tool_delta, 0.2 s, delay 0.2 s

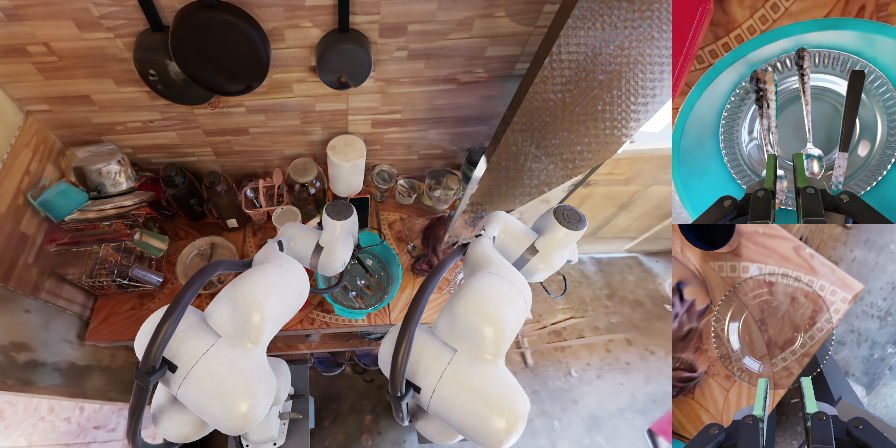R 499 979 388, 7 100 5, 60 0 -80, 29. L -1 1038 430, 2 100 -1, 79 -1 61, 17. Camera 1210, -2 87 49, 100 2 0

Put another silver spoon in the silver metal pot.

R500500500500500500501 L480523497501503491501
